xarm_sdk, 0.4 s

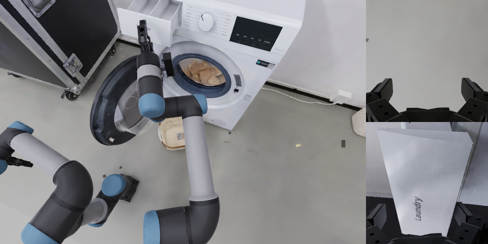R 512 178 796, 87 47 12, 14 0 -99, 84. L -76 708 308, -1 0 -100, 23 -97 0, 85. Camera 61 -133 1214, 39 15 -91, 36 -93 0
right.set_servo_cartesian([512.0, 177.7, 796.5, -83.2, -3.9, -62.3])
right.set_gripper_position(842)
left.set_servo_cartesian([-76.1, 707.8, 308.0, 180.0, 0.4, 13.6])
left.set_gripper_position(850)

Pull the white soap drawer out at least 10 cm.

right.set_servo_cartesian([505.1, 177.5, 796.2, -82.8, -4.0, -62.1])
right.set_gripper_position(843)
left.set_servo_cartesian([-76.0, 707.9, 308.3, 180.1, 0.5, 13.6])
